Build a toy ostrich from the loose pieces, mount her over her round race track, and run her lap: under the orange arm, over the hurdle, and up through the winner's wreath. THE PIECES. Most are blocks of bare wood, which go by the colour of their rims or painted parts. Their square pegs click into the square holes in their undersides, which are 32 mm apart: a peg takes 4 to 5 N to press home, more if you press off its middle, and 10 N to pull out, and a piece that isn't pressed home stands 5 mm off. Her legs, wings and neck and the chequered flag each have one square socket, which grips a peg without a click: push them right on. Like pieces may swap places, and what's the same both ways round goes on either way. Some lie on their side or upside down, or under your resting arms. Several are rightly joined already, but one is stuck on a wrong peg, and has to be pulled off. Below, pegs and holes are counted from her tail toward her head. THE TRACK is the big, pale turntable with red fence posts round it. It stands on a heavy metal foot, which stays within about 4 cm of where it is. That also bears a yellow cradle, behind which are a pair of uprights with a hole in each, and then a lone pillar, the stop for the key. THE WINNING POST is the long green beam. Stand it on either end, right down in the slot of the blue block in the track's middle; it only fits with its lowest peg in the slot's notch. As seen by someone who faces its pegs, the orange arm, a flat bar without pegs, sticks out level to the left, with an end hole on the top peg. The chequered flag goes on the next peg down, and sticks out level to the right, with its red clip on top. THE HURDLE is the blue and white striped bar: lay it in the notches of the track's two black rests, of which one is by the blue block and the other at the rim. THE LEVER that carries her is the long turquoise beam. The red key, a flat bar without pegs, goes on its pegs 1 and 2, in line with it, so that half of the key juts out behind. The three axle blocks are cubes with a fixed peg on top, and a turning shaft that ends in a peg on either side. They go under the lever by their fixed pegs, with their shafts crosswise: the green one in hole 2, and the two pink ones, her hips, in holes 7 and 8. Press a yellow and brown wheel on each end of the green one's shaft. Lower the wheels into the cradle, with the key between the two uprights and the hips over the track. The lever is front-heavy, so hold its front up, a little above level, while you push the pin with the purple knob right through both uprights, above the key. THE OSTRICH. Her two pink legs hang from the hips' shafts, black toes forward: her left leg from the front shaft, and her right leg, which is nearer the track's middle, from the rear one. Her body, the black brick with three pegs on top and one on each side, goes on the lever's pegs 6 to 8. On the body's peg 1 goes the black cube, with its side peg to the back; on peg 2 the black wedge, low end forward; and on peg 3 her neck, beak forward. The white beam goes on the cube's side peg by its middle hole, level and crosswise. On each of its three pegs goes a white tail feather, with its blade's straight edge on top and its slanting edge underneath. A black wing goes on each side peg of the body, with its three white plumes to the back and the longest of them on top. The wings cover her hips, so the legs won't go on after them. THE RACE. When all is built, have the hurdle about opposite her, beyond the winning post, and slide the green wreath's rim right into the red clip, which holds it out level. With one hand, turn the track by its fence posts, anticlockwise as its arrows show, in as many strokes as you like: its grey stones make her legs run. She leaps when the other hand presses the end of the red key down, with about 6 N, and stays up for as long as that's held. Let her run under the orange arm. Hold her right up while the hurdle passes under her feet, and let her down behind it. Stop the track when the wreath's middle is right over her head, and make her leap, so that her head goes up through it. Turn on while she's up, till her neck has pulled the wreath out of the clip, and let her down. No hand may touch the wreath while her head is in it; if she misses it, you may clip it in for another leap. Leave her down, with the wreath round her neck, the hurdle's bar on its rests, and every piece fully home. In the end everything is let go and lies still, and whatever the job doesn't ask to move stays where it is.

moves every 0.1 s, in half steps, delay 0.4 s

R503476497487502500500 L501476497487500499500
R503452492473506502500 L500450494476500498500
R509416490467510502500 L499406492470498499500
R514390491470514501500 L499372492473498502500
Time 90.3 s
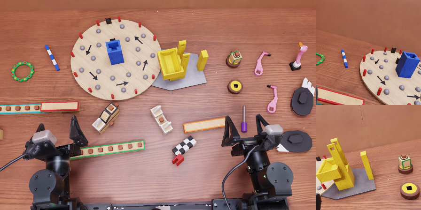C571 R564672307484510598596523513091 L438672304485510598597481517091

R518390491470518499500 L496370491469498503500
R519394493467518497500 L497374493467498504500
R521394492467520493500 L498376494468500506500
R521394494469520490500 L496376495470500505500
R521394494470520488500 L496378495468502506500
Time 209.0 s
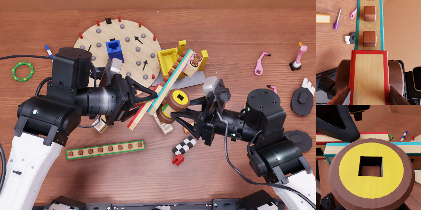C571 R515642302409526533541543580031 L503636306587546519541413528031

L510492492499508496490
L510492492500508496490
L510492492500508496490
L509492490499508496490
L509492490500508496490
L510492492500508496490
L509492490500508496490
L507492485499506496490
L504494482497504497490
L504492477497506497490
L504492477496506495490
L504490482496506495490
L504484483496506495490
L504486482496506495490
L503486480496508495490
L504490483496506495490
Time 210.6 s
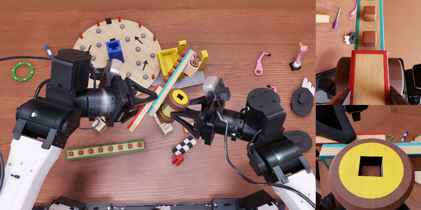C571 R515642302409525533541543580031 L503636305587546519541413527031

L505494490497506497490
L509500484496508495490
L512504481493510494490
L511508479492510495490
L510504486494506496490
L506502493496502500490
L504500499498500501490
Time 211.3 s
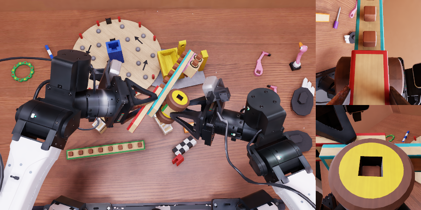C571 R515642301409525532540543581031 L503636304587546519541413527031

L504500505499498503490
L503500503
hold
hold
hold
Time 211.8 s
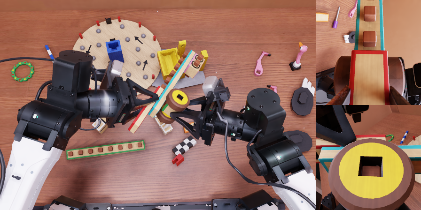C571 R515642302409526533541543580031 L504636305587546519540412527031

R499494503 L509502490497504499490
R500490504 L518506480495506498490
R497482508505500502490 L523510466490512495490
R495472510510500503490 L528512451482520492490
R492466512513500506490 L533516434474528488490
R490458514517500506490 L539516421468534484490
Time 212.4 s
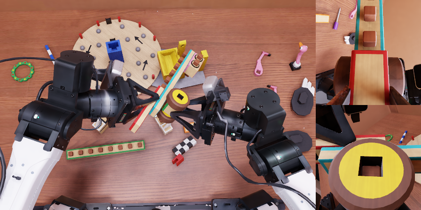C571 R515642302409526533542543580031 L504636305586547520541413527031

R492458514517500506490 L538514424470534483490
R495460515517500504490 L538514424470534483490
R495470510514502503490 L531512439476528488490
R496476506510500503490 L527512452481522490490
R498480505507500502490 L524510461486520490490
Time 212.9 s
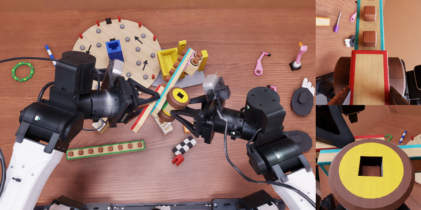C571 R515642302409526533542544579031 L504636305585547522541413526031

R500482504506500500490 L521510464488518492490
R499486503 L518508470489514493490
R498486501504500500490 L515508473489512493490
R500490500 L513506478492510495490
R499492498502500499490 L511504483494508496490
R501494497 L507504489496506495490
R501496497499500498490 L505502492499504496490
R501496497 L505502492497504497490
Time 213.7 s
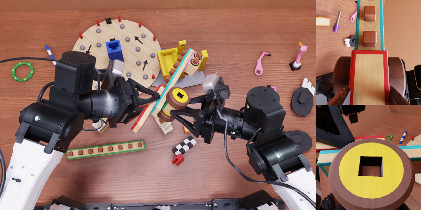C571 R515642302409526533542544579031 L504636305585547522541413527031

R501496497 L505502492497504497490
R499496498 L505502492499504496490
L505502492499504496490
L505502492
L503504492497504497490
L503504492497504497490
L505504492
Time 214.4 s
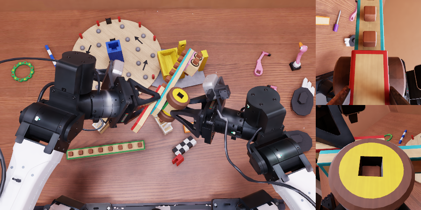C571 R515642302410527533542544579031 L504636305586547522541413527031

L503504492
L503504492
L503504492
L503504492
L503504492
R500494504503498501490 L510504486494508496490
R498488507503498503490 L516506479492510495490
R495480510508498505490 L526508460484520491490
R492470514513498506490 L533512440476528488490
R490460519518498508490 L541512421468536484490
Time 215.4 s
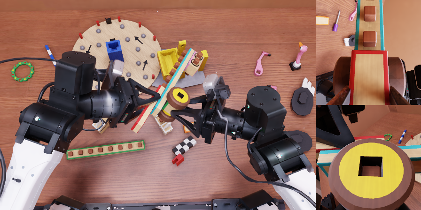C571 R515642302410527533542544579031 L504636305586547521541413527031

R490450523523500510490 L548512401461544481490
R491452521522500509490 L549510403463544480490
R493454520520502507490 L549512404463546480490
R497466516515502505490 L542514424470538483490
R500476513510502503490 L536512442476530488490
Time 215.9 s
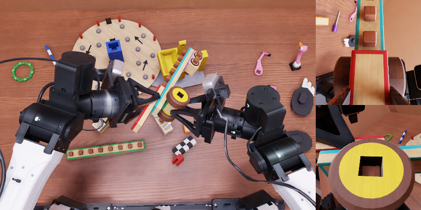C571 R515641303409526533541544580031 L504636305586546523540413527031

R499482509505500502490 L532512454481526490490
R498484507 L531512456482524492490
R500486504503500503490 L525510465486520492490
R500490504 L524508472489518493490
R501492502501500502490 L521510475490514495490
R501494502 L516508481490512495490
R502496499498500501490 L514508486492510497490
R502498499 L512506491495508498490
R502500499498498501490 L509504496497506499490
L509504496497506499490
L509504496497506499490
L509504496497506499490
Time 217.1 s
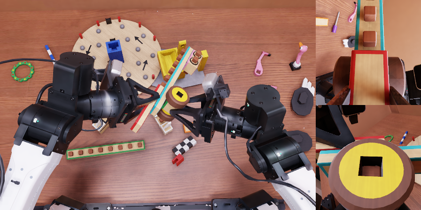C571 R515641303409526532541544580030 L504635305586546523540412527031

L509504496497506499490
L507504497497506499490
L507502497
L505502496
L505500496
L504500494
L504500494
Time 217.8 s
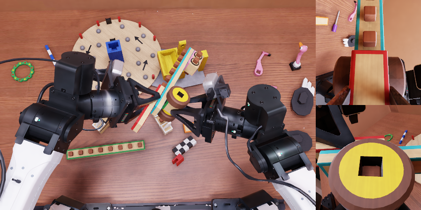C571 R515641303409527532541544579030 L504636305586546522540413528031

L504500494
L504500494
L504500494
L505500496
L505500496
R499492503 L511504485495508498490
R498488507503498503490 L519506476490512495490
R496474512510498505490 L529510453481522490490
R492462518517500506490 L539514428472534487490
R490448519524502508490 L547512403463544482490
R490438523529504508490 L554510381455554476490
R491440522527506509490 L554510381455554476490
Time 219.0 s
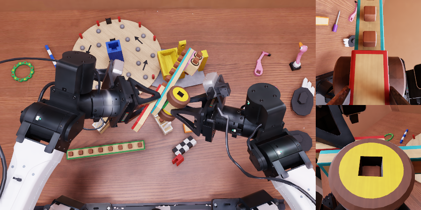C571 R515642303408526530539545580030 L505636305586546522540413528031

R495442521524508508490 L554512383455554476490
R500462511514508503490 L546516408463542482490
R502478506506506500490 L538518426472534487490
R503482503504506499490 L537518435474530488490
R504486500502506499490 L531514446479524491490
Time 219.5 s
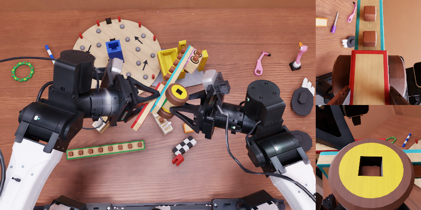C571 R514641304407524530537543582030 L504635306586546523540412527031

R503488501502506499490 L525510459485520493490
R502490499502504499490 L520508467489516493490
R504492499499504498490 L518506474492514495490
R503494497 L515506477494512496490
R503496497499504498490 L513506482495510498490
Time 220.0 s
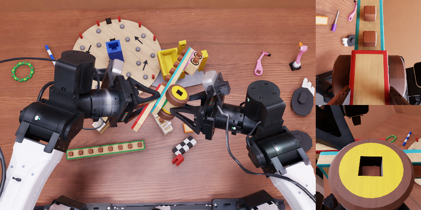C571 R514641304408524529538545581030 L504636305586546522539413529031

R503498497497504499490 L508504488497506499490
R503498497 L506504493499504498490
L504502499502502499490
L503504497
L503504497
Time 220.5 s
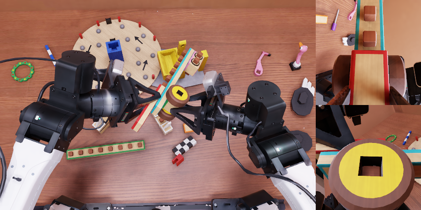C571 R515641303408525530538545581030 L505636305586546521539413529031

L503504497
L501506497
L502506499
L500506500
L500506500
L500506500
L500506500
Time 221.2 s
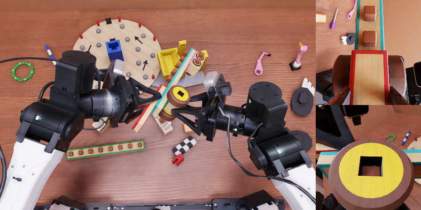C571 R515641303408525530539545581030 L505635305587545521539412528031

L500506500
L500506500
L500506500
L500506500
L499504498
L499504498
hold
R501496502500500500523 L499504498
R501494504500500500524 L499504498
R501494502500498500519
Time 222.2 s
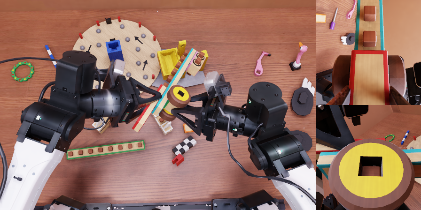C571 R515641303408526531540545580032 L505636305587545520539412528031

R499508496501494497500 L494494507
R497522493500492496500 L492490512503494501490
R496526491500490496500 L492490512503494501490
R496526491502490495500 L492490512503494501490
R496526489502490495500 L492488514504494500490
R496526489502490495500 L492488514503492501490
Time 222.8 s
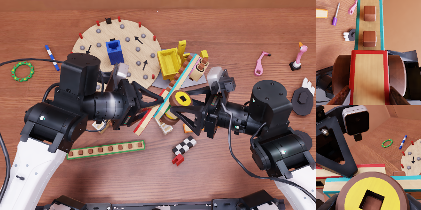C571 R516637305409524534542546578053 L506637303587546517540413528031

R496526489502490495500 L492488512503492501490
R496526491502490495500 L492488512503492501490
R496526491502490495500 L492488514503492501490
R496526491502490495500 L492488514503492501490
R496526491502490495500 L492488514503492501490
R496524491502490495500 L492488514503492501490
R518512478504490494517 L492488514503492501490
R539498468509488495517 L492488512503494501490
R562486472514496497508 L493488511502494499490
R571476478519500499500 L497486508
R555486481515498501500 L497486510504496499490
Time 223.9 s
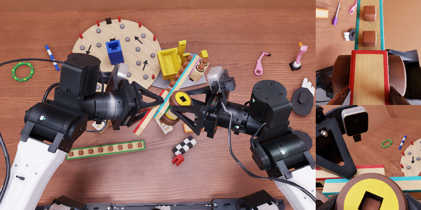C571 R517638305410526535543548576061 L506638303587546517541413528031

R549500499513502500500 L497486510504496499490
R550512513508510499500 L497486510504496499490
R536514510506508500500 L497486510504496499490
R536522516502510499500 L497486510504496499490
R545532528499516498500 L497486508
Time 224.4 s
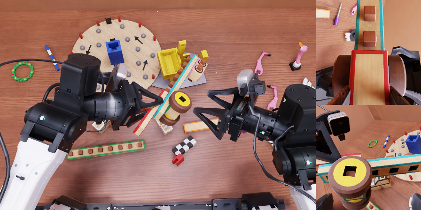C571 R532635305416527546554546571069 L506638303587547517541413529031

R540538528497516499500 L497488508
R543548535493518498500 L482490509
R550554543489522500500 L467492510504500500490
R553554544487522500500 L465492509505504502490
R555554543488522502500 L489516511515518507490
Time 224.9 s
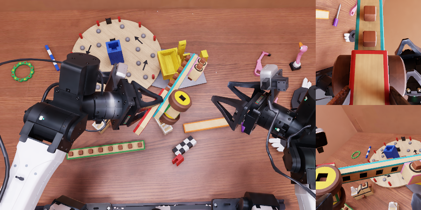C571 R542634312425525561565543563069 L506637304587546518540413529031

R557552545492522501500 L514538514525532510490
R550538537496518500500 L529558515531538514490
R539532530496514500500 L535566514536540516490
R521530516496506500500 L542564510541540517490
R508528505 L540572510541538517490
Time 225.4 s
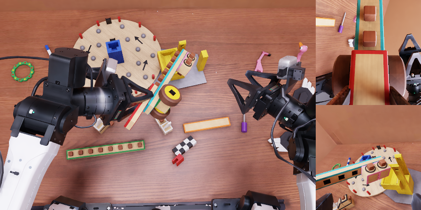C571 R554636322438525575576544548069 L501639308585550519545414526031

R499528498 L538580511537536520490
R497526497497494497500 L537588512536536521490
R497526497499494496500 L537588512536536523490
R497526497499494496500 L534586511538536522490
R496526495499492496500 L535582513538538522490
